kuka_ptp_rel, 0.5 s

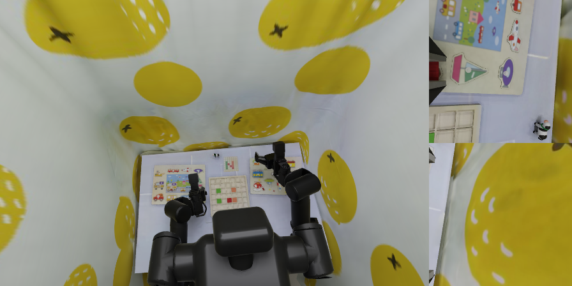R joints 0 -13 -6 -142 -34 83 -12, 456 -213 220, 80 15 -58, 17 -99 -3, 107. L joints 17 4 -3 -134 54 78 53, 313 146 55, 49 -2 -87, 6 -100 5, 24. Camera 51 57 1249, 41 -1 -91, -7 -100 -2

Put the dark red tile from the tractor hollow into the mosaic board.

L: PTP_REL {A1 -3.57, A2 -2.64, A3 -16.45, A4 8.60, A5 8.84, A6 -8.84, A7 17.59}
L: GRIP(18.0)
